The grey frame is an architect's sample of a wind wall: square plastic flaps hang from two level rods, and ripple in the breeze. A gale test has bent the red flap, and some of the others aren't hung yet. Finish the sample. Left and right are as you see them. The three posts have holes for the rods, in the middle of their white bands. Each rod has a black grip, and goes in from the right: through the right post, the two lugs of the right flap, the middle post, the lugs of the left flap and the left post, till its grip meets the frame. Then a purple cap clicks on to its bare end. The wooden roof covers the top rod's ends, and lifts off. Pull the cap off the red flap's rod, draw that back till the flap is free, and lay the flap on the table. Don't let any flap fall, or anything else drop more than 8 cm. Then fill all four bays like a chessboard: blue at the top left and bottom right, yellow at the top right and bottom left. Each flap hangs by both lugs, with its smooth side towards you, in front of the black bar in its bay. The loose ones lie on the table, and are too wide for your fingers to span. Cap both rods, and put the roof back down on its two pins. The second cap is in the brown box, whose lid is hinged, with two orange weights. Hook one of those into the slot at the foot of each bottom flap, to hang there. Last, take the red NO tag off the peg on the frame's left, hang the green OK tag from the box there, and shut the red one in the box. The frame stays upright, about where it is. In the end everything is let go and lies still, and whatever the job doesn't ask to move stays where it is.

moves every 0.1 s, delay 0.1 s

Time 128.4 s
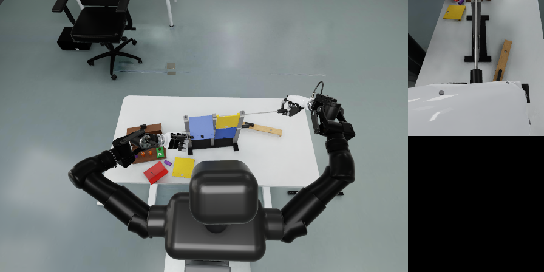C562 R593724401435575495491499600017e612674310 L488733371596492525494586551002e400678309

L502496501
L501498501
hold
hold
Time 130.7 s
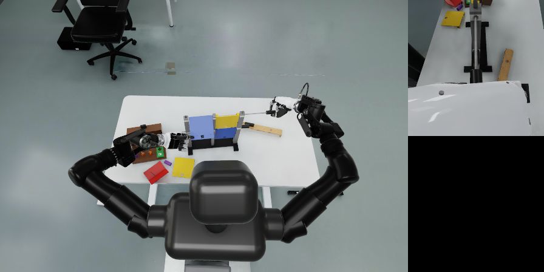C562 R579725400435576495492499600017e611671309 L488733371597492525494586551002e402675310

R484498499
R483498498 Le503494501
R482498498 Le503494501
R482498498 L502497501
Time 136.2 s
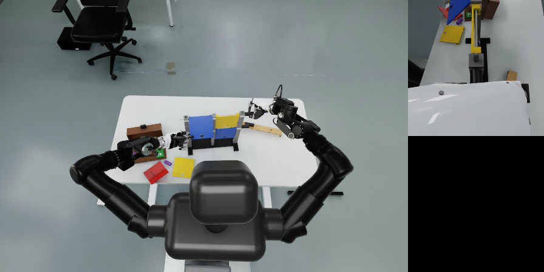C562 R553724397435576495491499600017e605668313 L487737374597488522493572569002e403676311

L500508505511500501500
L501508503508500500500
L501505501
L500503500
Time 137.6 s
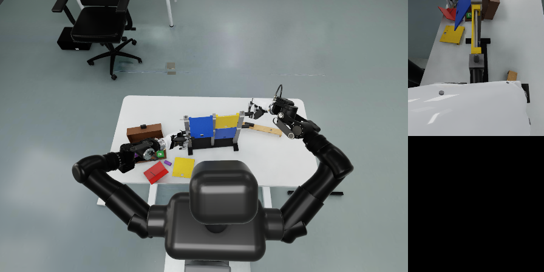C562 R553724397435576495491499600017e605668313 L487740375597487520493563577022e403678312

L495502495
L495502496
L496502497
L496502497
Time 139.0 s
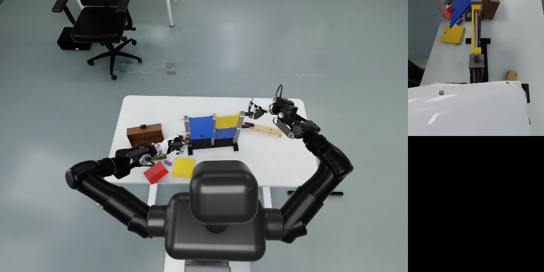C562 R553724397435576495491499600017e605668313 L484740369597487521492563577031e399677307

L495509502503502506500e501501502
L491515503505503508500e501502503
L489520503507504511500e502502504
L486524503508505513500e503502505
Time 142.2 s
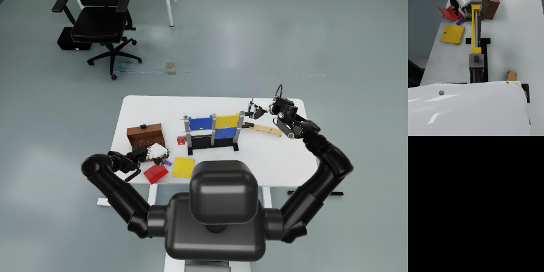C562 R553724397435576495491499600017e605668313 L445789365542587473548505588031e405685318

L503514496
L504513497
L504511498
L503509498
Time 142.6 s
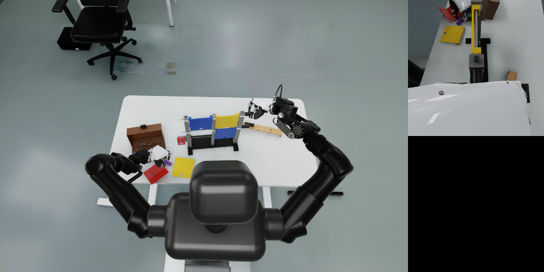C562 R553724397435576495491499600017e605668313 L447794364542587473548505588031e406688319

L502504499500499499466
L501501500500499499466e497503497
L500500501500500500488
L497501499500500501488
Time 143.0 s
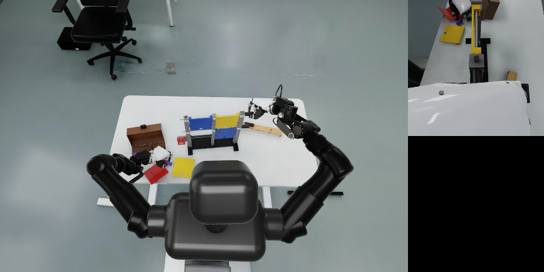C562 R553724397435576495491499600017e605668313 L448796364543586473548504588017e407690320

L499500500500500500488
L500494500
L499488500
L500484501
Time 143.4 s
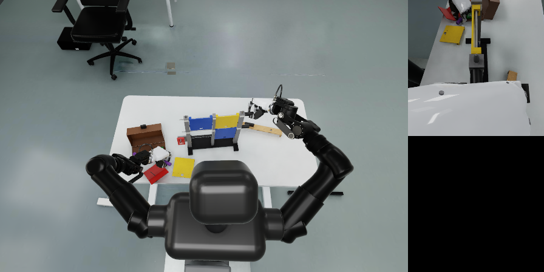C562 R553724397435576495491499600017e605668313 L447795364542586472548505588017e406689319

L500483501
L500483501
L499483502
L499487502
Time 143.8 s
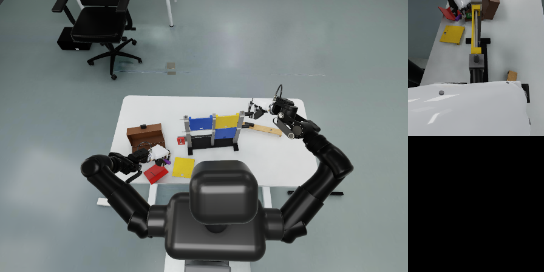C562 R553724397435576495491499600017e605668313 L447789363542586472548505588017e405685317

L500493501
L500498500
hold
hold
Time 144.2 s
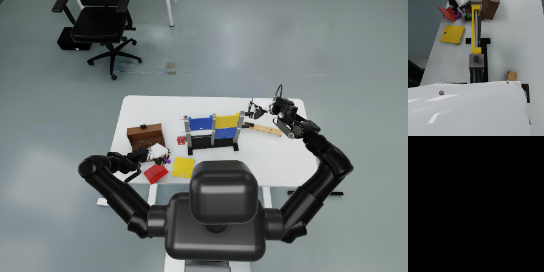C562 R553724397435576495491499600017e605668313 L447787364543586472548504588017e404682316

L499497504500498501490e500498500
L497491515501495502490e503494501
L496482530502490503490e506489503
L495472542502486504490e509485504
L497461549503484503490e511480504
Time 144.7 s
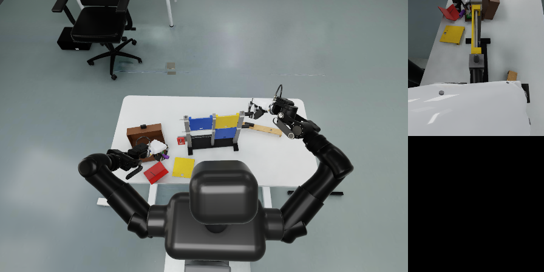C562 R553724397435576495491499600017e605668313 L444781373542588478534507594017e406679316

L500451549503483503490e513476503
L505443545501482502490e515473502
L511437538500483500490e517471500
L516434528499485499490e517469497
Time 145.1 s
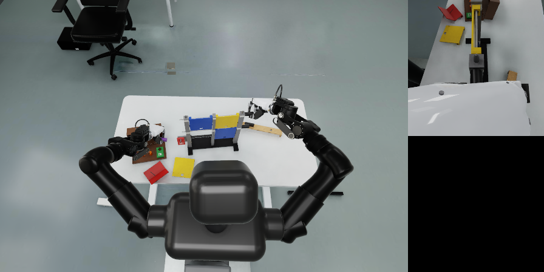C562 R553724397435576495491499600017e605668313 L444764388544589488510508599017e411671317

L522433517498488498490e517469494
L526434508497492498490e517470492
L528438500497495498490e515473490
L527444494497497498490e513476489
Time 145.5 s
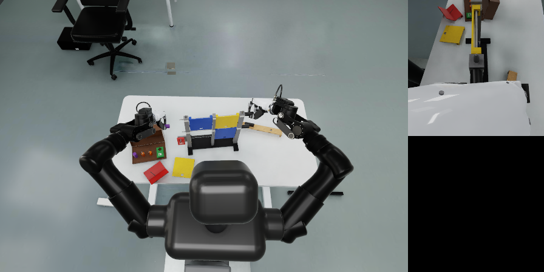C562 R553724397435576495491499600017e605668313 L452740393549587491493515599017e417660315

L524454490498499498490e511480489
L519465491499500499490e508485491
L512478494e505491495
L505490498e503496498
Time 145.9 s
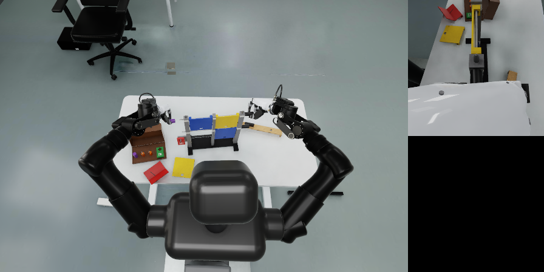C562 R553724397435576495491499600017e605668313 L460724389551585488491519598017e421653312

L502496500
hold
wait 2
R499500500 L504500500
L508501501
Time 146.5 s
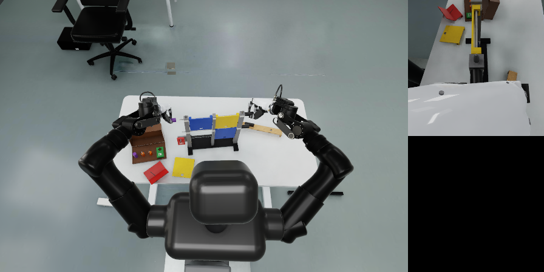C562 R553724397435576495491499600017e605668313 L461723389551585488491519598017e422652311

L507501501
L507501501e513493501
L507501501e516491500
L509497502
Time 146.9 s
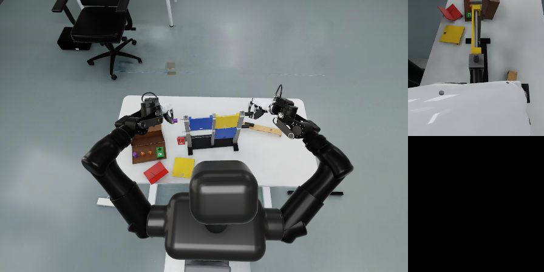C562 R553724397435576495491499600017e605668313 L463724389552585488491520598017e424650312

R499500500 L508497501
R498500500 L506499501
L506499501
L506500501e512494500
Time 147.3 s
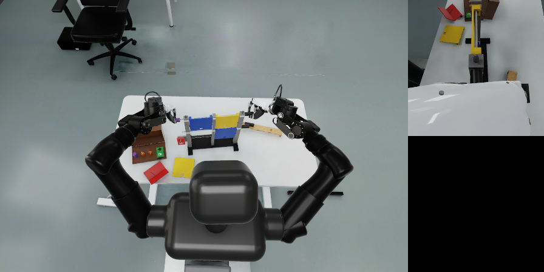C562 R553724397435576495491499600017e605668313 L466723389551585488491519598017e428649312

L506500501e513494500
R498499499 L507498501
R498499499 L507500500
R498499499 L505500500
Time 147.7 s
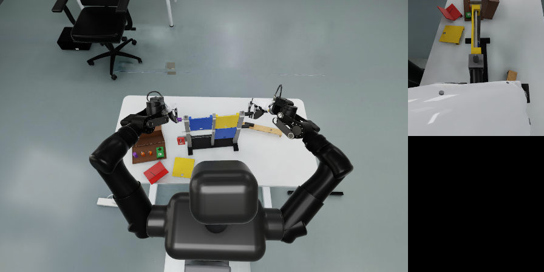C562 R553724397435576495491499600017e605668313 L468723390551585489491519598017e431647312

R498500499 L506500500
R498500499 L506500500e510496500
R498500499 L506500500e511496500
R498500499 L505499500
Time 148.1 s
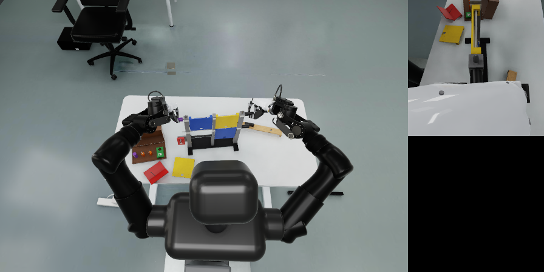C562 R553724397435576495491499600017e605668313 L470723390551585489491519598017e433647312

R498500499 L504500499
R497500499 L505500499
R497500499 L506500498
R497500499 L506500498
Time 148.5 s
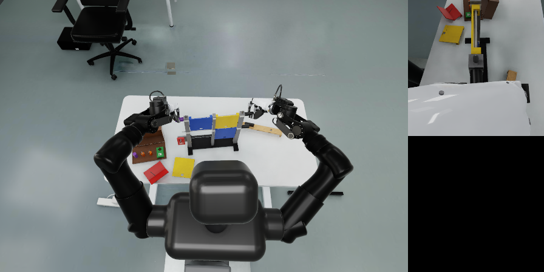C562 R553724397435576495491499600017e605668313 L470723390551586489490518598017e435646312

R497500499e497496500 L506500498e507498499
R497500499e497496500 L506500498e506498499
R497499499 L506500498
R497499499 L506500498
